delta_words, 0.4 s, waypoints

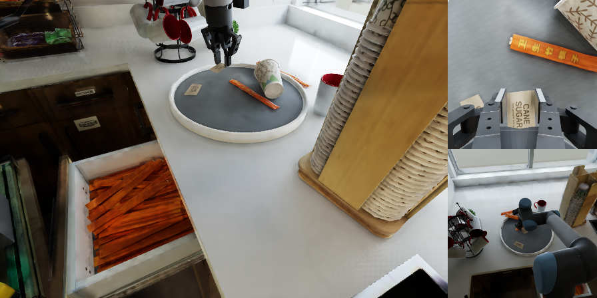R 2 277 695, 9 99 9, 79 -2 -62, 30. Camera 405, 2 69 72, 100 -2 0

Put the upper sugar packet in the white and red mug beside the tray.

R right 124 up 14 near 16 tipaway 3 cw 20 tipright 13 close 1
